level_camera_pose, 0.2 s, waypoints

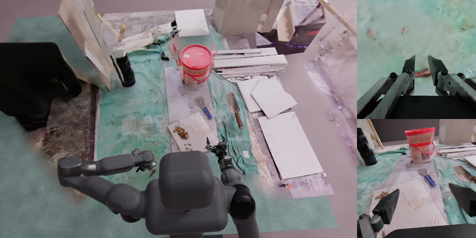R 204 1245 533, -19 28 94, 98 0 20, 88. L -236 1380 378, -17 98 14, 63 -1 77, 23. Camera 1442, -1 88 47, 100 2 0
R551811383481528594598500520088 L441845345483598514563499577023

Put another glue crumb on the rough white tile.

L434845339483597514564500577023
